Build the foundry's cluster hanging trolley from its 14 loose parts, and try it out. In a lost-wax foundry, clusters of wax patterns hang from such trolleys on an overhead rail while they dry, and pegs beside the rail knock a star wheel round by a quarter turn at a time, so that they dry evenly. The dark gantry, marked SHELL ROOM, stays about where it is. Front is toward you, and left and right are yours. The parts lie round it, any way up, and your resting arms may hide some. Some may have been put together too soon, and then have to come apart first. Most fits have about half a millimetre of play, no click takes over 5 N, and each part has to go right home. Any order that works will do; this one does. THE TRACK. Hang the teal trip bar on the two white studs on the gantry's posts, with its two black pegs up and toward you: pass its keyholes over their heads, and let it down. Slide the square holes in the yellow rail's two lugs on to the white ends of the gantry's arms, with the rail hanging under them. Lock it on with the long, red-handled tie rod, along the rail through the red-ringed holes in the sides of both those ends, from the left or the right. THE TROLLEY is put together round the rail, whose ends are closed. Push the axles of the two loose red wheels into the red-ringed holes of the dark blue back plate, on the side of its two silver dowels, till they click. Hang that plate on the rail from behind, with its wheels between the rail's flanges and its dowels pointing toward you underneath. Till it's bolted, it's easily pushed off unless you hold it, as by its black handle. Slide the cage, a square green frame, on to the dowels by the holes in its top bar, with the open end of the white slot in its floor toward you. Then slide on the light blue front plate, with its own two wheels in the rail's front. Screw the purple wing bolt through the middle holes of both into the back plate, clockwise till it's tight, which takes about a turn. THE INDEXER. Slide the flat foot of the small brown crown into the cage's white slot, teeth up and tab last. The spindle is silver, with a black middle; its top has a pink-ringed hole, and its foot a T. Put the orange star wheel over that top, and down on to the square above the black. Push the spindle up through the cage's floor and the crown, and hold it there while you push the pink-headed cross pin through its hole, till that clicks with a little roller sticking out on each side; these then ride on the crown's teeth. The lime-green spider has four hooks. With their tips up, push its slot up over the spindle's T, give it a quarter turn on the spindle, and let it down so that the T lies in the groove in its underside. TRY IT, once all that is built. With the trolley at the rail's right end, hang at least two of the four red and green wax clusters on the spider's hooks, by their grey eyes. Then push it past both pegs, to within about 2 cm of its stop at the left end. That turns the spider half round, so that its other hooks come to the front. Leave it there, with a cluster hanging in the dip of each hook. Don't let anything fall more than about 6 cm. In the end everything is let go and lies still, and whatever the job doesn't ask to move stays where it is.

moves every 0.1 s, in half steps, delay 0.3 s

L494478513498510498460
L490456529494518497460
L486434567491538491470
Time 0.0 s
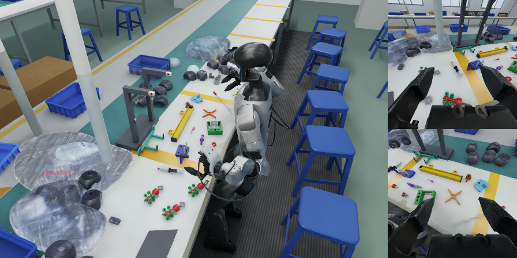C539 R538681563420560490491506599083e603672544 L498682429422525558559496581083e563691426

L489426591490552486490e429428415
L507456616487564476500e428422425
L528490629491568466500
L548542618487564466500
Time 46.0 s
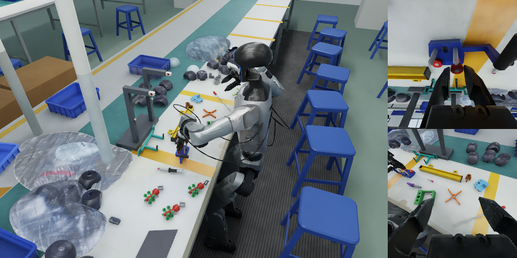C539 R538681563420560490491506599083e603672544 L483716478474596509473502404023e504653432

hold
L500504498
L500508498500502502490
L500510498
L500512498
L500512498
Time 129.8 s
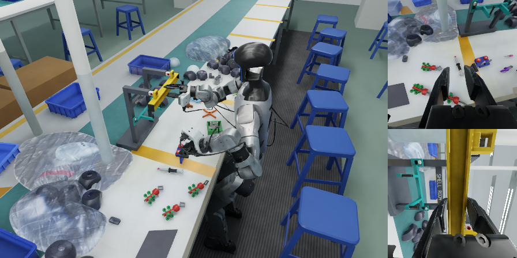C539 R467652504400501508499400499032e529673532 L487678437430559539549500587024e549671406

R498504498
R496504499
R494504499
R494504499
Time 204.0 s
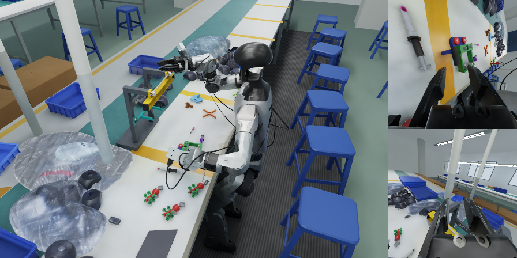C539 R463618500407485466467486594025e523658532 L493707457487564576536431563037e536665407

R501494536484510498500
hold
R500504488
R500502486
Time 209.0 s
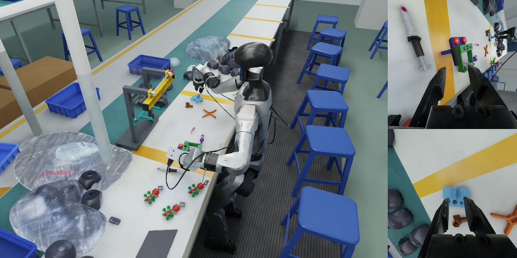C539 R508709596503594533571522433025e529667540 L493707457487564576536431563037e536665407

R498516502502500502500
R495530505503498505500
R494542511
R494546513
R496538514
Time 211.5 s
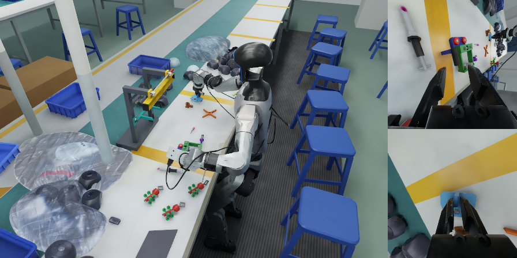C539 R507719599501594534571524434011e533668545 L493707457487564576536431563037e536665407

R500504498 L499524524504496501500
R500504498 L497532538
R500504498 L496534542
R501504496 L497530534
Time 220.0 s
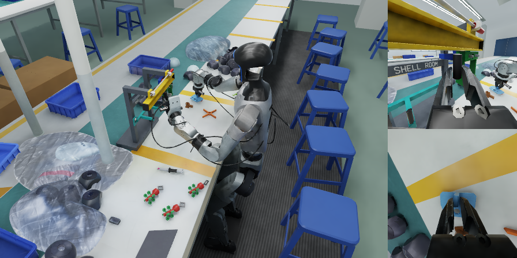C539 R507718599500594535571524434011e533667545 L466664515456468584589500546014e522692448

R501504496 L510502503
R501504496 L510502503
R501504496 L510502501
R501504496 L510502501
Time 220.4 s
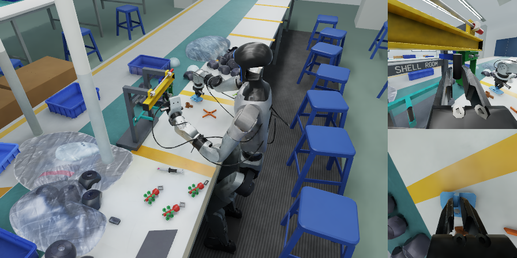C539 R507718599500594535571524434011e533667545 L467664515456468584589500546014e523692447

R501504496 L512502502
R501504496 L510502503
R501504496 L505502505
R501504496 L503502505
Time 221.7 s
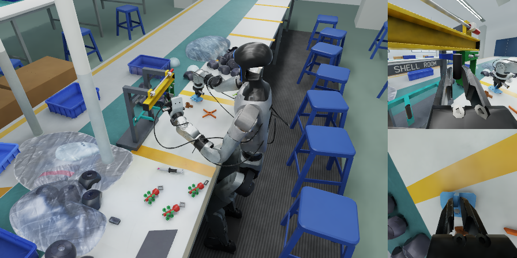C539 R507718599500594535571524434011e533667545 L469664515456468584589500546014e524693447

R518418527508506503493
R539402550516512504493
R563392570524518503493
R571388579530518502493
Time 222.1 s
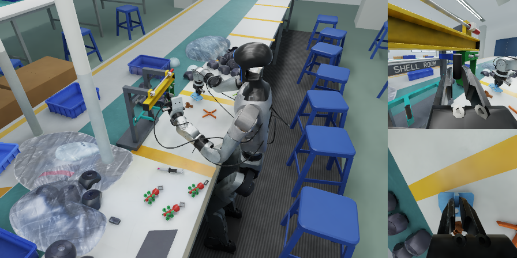C539 R508712599502594533571522433008e532666544 L469664515456468584589500546014e524693447

R572380577536516499493
R567374568541514496493
R557362555550508491493
R552352544555506486493
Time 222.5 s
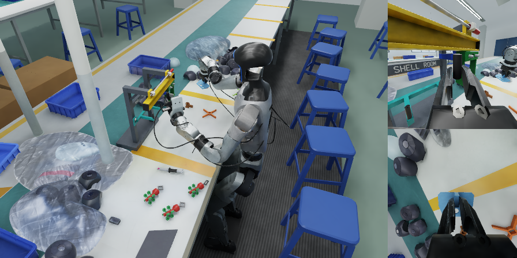C539 R520695611505589546564532430008e532664547 L469664515456468584589500546014e524693447

R532342517563498481493e482494481
R517338494570492478493e480504473
R494348461576482477493
R478356440576476475493
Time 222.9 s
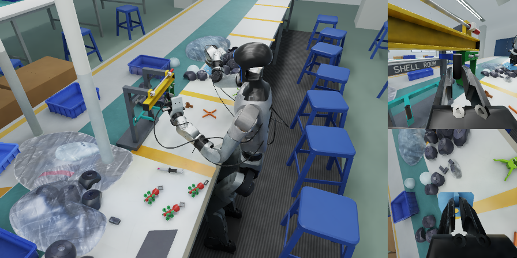C539 R528677618511574566564545438008e533663548 L469664515456468584589500546014e524693447

R450380412574466476493
R440392398572460480493
R428420383567454483493
R427432376563452485493
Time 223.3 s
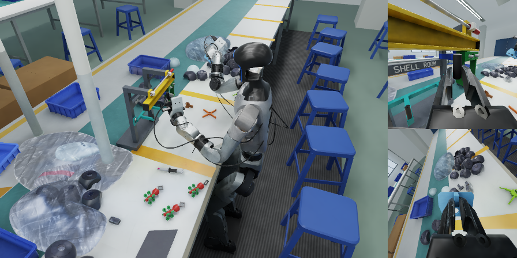C539 R526655612510541591577554467008e531668541 L469664515456468584589500546014e524693447

R422454369557450486493
R424464366552448487493
R427480362546446490493
R431488361544444492493
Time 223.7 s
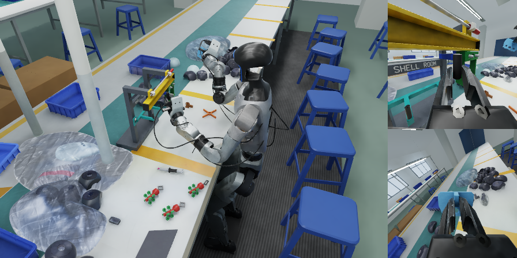C539 R512644590484501599588546514008e537680533 L469664515456468584589500546014e524693447

R435500361539444494493
R439508360535442493493
R448512367531444494493
R455516374527446494493
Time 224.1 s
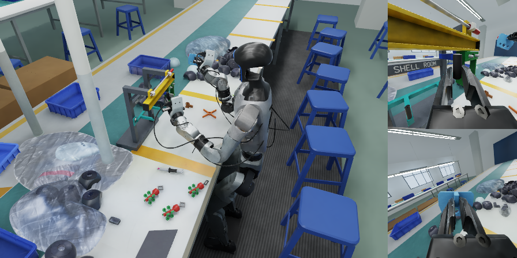C539 R501644570456483588582531548008e544688530 L469664515456468584589500546014e524693447

R466516388521450495493
R472516399517454494493
R475518407515454494493
R475518409515452494493
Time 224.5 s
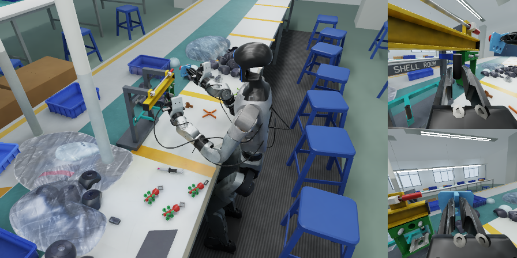C539 R490648544424472559559512580008e553691532 L469664515456468584589500546014e524693447

R466512439511464495493
R460504468504476499493
R473496494500490502493
R491492509
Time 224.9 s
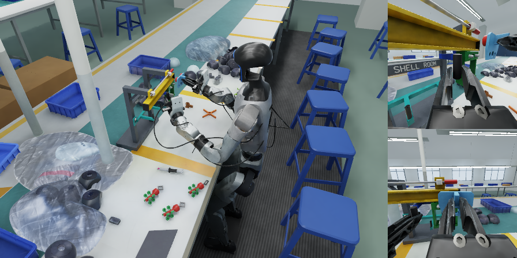C539 R485652528410472533535500594008e555691534 L469664515456468584589500546014e524693447

R502490512
R504488513497504506493
R504488513497504504493
R504488513497504504493
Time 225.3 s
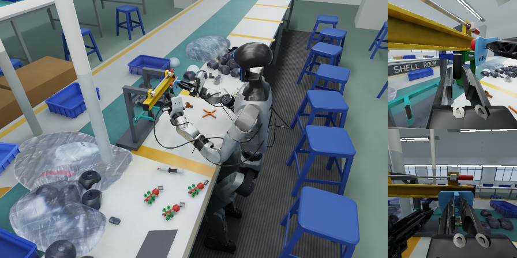C539 R481654526408473527529498596008e554691535 L469664515456468584589500546014e524693447

R505490511
R503492507
R502496502
hold
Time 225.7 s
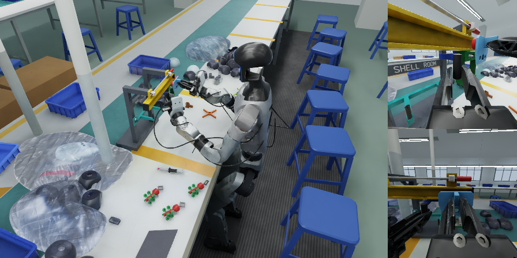C539 R481653527408473528530499595008e554691535 L469664515456468584589500546014e524693447

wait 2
R498500500
R494500499
R492502501498498498493
R490504501
R492504501
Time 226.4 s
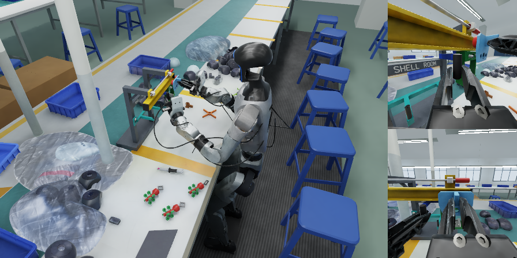C539 R481652528409472529530499595008e554691535 L469664515456468584589500546014e524693447

R490506501499500496493
R494504501
R496504499
R498504500
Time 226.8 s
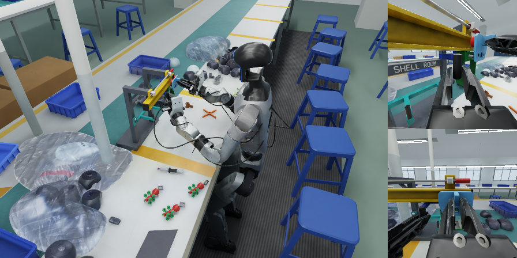C539 R480652528408472529530500595008e553690535 L469664515456468584589500546014e524693447

hold
hold
hold
R498502500
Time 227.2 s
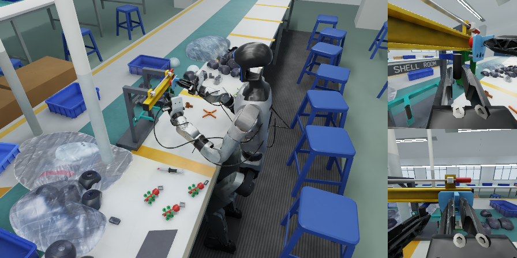C539 R480652528408473529530500595008e553690535 L469664515456468584589500546014e524693447

R498502500502498498493
R496502497
R496500497
R496500501
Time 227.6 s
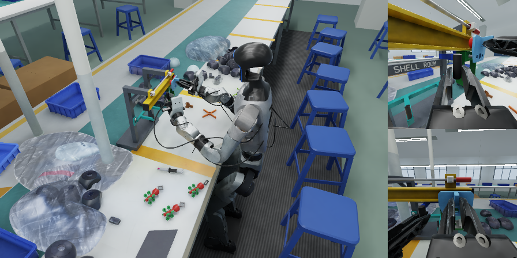C539 R479652528408474529530500595008e553690535 L469664515456468584589500546014e524693447

R496500501
R493500503
R493498503
R493498503
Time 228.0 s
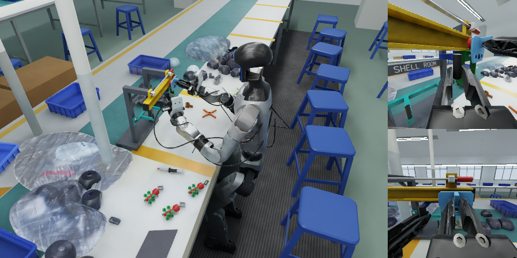C539 R479653528408474528530499596008e552690535 L469664515456468584589500546014e524693447

R496498501
R500500500
hold
hold
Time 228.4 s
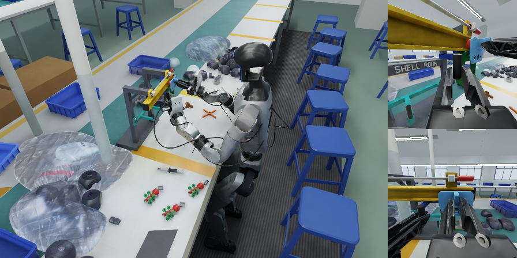C539 R478653528408474528530499596008e552690535 L468664515456468584588500547014e524693447

hold
R502500498
hold
R502498498
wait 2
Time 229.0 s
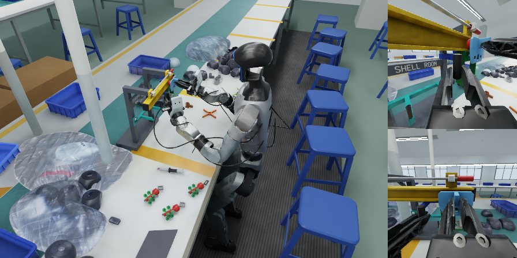C539 R478653528408474528529500596008e552690535 L468664515456468584588500547014e524693447

hold
hold
hold
hold
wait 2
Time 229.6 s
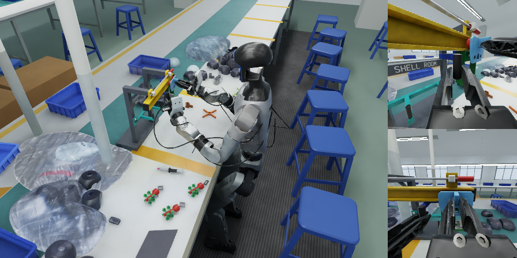C539 R478653527408474528529499596008e552690535 L469664515456468584589500546014e524693447

hold
R500498500
hold
R498498502
R497496504
R495498503
R495500505
R493500505
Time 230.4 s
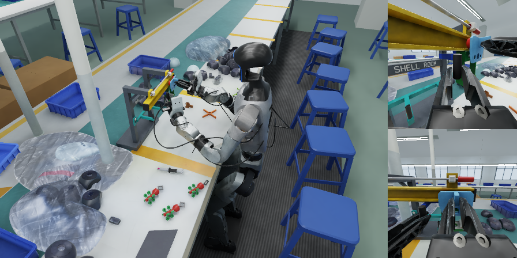C539 R478652527408474528529499596008e552690535 L469664515456468584589500546014e524693447

R491500505
R489500505
R489500505
R491500505
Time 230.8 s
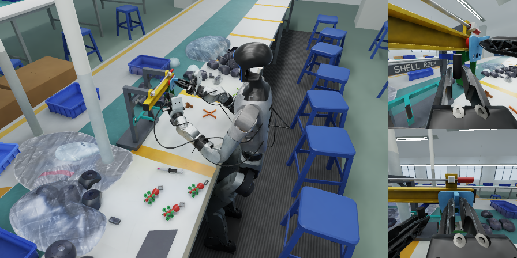C539 R477652528408474528529499596008e551690535 L469664515456468584589500546014e524693447

R495500503
hold
hold
hold
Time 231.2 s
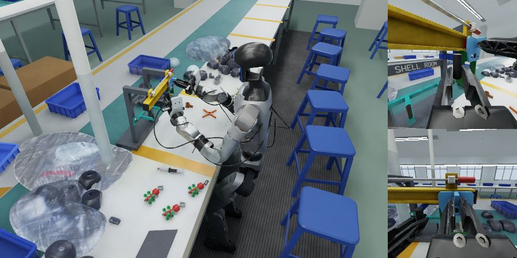C539 R476652528408474528529499596008e551689535 L468664515456468584588500547014e524693447

hold
R498500502500500500516
R498500502500500500516
R500500500500500500513
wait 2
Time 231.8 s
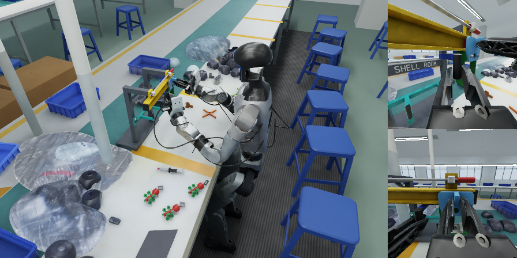C539 R476652529408474528529499596015e551689535 L469664515456468584589500546014e524693447

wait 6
Re494486525
Re489470551
Re485456564
R498504498e483450560
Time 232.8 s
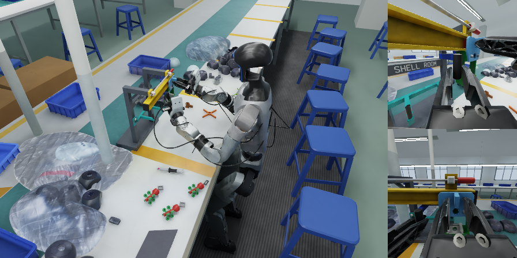C539 R476652529408474528530499596022e550689536 L469664515456468584589500546014e524693447

R497504504e481440562
R499504508e479430562
R500506512499504496500e478422555
R500506514497506495500e477418549
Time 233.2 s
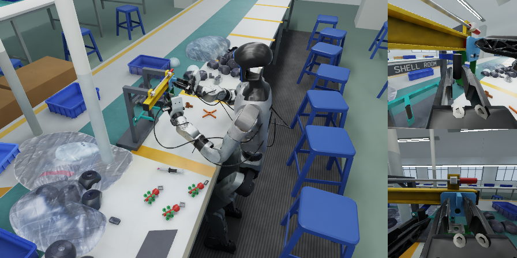C539 R476652527407473526527499596022e548681546 L469664515456468584589500546014e524693447

R500506516497506495500e476412541
R500508516499506496500e473408532
R501508518501506496500e476410525
R501508518498506498500
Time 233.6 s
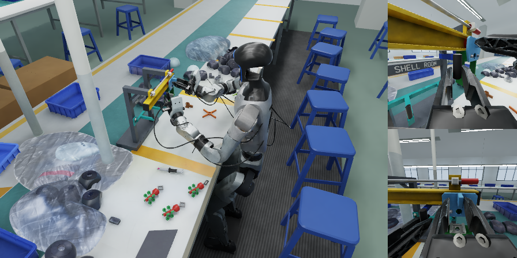C539 R476652527407473526527499596022e545672552 L468664515456468584588500547014e524693447

R501506518498506498500
R499498518500508500500
R499490518502508502500
R500488512502506502500
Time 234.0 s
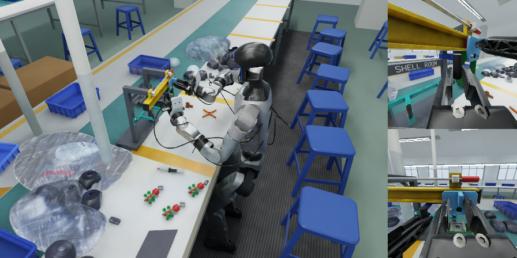C539 R476653527407475526527500596023e541662556 L468664515456468584588500547014e524693447

R501492508
R499494504
hold
hold
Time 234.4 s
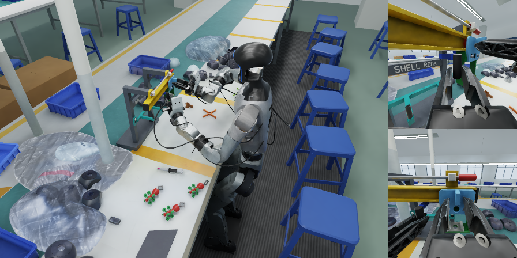C539 R476653529407476528529499596023e541660556 L469664515456468584589500546014e524693447

hold
hold
hold
hold
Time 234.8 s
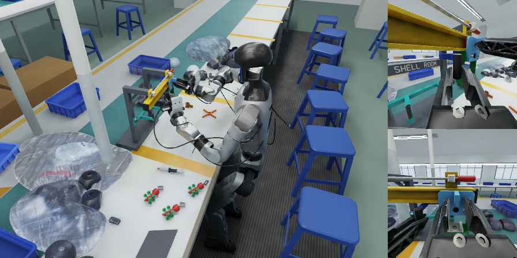C539 R476653529407475528529499596023e541659556 L469664515456468584589500546014e524693447

R515504496
R528508490
R543512484500496500500
R549514481e522534501
R545508482505482493500e542514520
R539496483510468487500
R524484487515456480500
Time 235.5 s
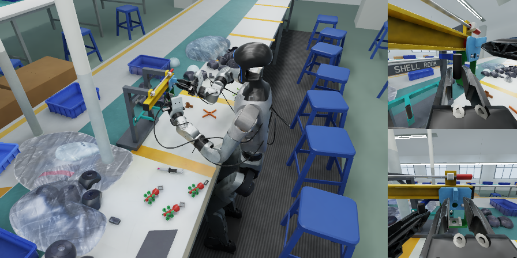C539 R481655527407477528529499596023e544659558 L469664515456468584589500546014e524693447

R515498482514448472500
R509502481513446467500
R509506479513446467500
R511510477513446467500
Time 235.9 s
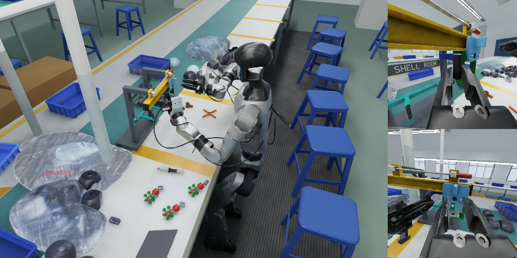C539 R486654527402484511513489599023e552655562 L469664515456468584589500546014e524693447

R515514478513446467500
R520522477515444466500
R524528475517440464500
R532548472522438463500
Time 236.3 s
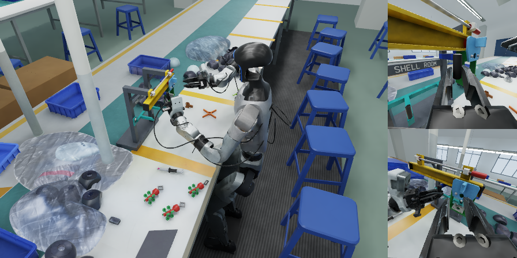C539 R488655524402503478478479595023e565641565 L469664515456468584589500546014e524693447

R539560471526438461500
R548584460532442462500
R553600453539444465500
R556620449546452464500
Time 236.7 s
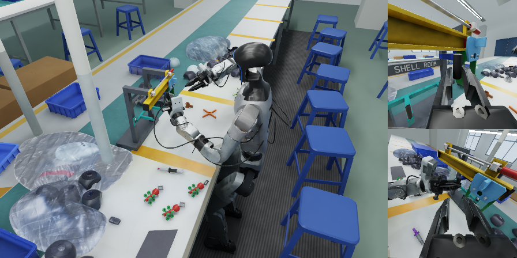C539 R493660519420526446441477577023e569636564 L469664515456468584589500546014e524693447

R554630451554460465500
R549632457562470462500
R546630462566476461500
R538624475570484460500
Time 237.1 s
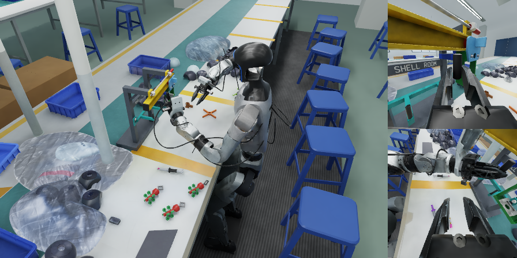C539 R501676509449553432415478548023e562639564 L469664515456468584589500546014e524693447

R533618484573488458500
R525600494569494459500
R518584503564498463500
R513568508557502468500
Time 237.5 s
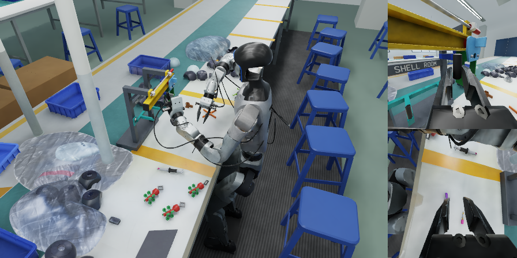C539 R509698498477586454403484519023e539644555 L469664515456468584589500546014e524693447

R509560505553502469500
R505546509542504476500
R503534508533504481500
R498518512520506489500
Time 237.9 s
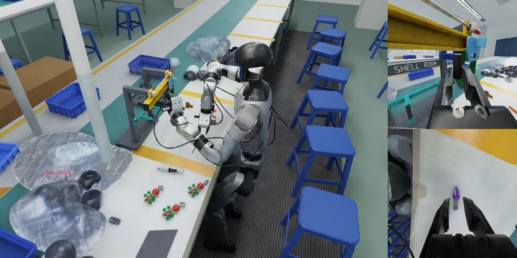C539 R512710495495599486401497511023e524646538 L469664515456468584589500546014e524693447

R497508508511504495500e495490479
R497502508e499490496
R504504503
R506504501
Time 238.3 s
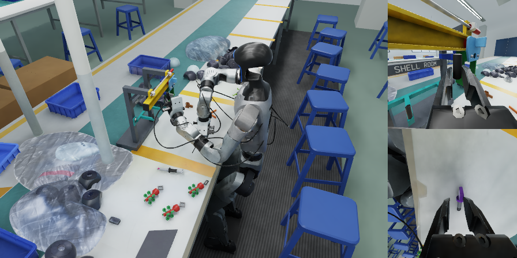C539 R511714496503600501401503513023e520647528 L469664515456468584589500546014e524693447

R504504501
R504502501
hold
hold
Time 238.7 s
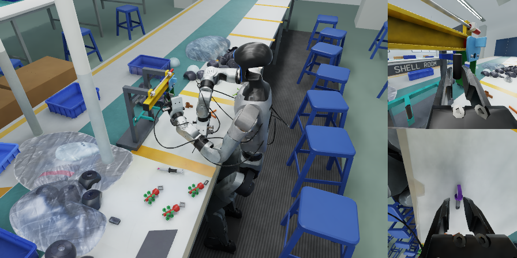C539 R512714496503600501401503513023e520646527 L469664515456468584589500546014e524693447

hold
hold
R495508495513498496500
R489516490523496491500
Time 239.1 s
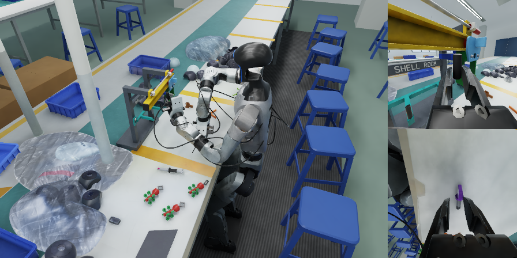C539 R512714496504600501401503513023e520646526 L469664515456468584589500546014e524693447

R484526496527496494500
R487538508521500495500
R495544507508500497500
R517542507503500490500
R489516506
